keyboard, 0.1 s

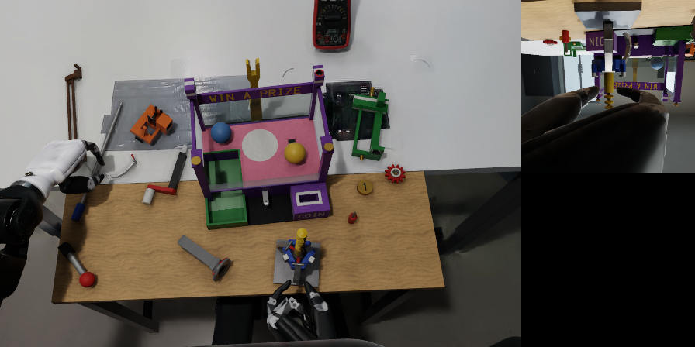R 37 769 145, 10 26 96, -99 -1 10, 21, tips -6 90 168, -6 136 176, -16 97 119, -34 98 119, -51 98 109. L -320 823 369, 37 92 16, -4 -15 99, 17, tips -13 97 169, -14 142 176, 1 103 122, 22 107 121, 38 110 118. Camera 872, -3 92 40, 100 3 0

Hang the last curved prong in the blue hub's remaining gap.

R> z6 L> f8 w1 j1 z4
